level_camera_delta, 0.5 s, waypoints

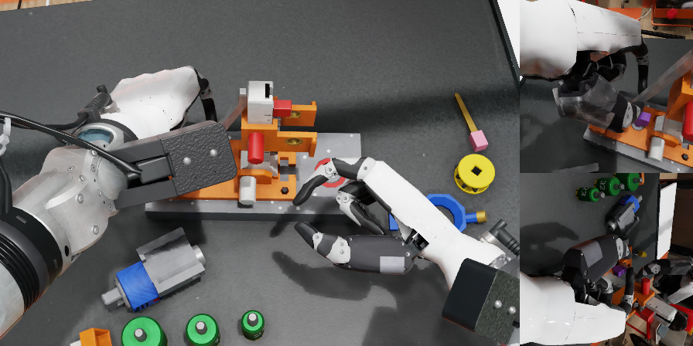R 34 621 222, -97 25 -1, -5 -16 99, 16, tips 11 89 181, 0 120 181, -11 82 116, -28 85 117, -46 87 119. L -43 661 317, 47 88 4, 2 4 -100, 7, tips 6 -91 180, -4 -116 176, -16 -83 118, -33 -83 117, -51 -87 118. Camera 769, 0 92 39, 100 0 0

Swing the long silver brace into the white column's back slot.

R500500500500500500506t500501500i500500500 L500500500500500501515t500503501i500496502
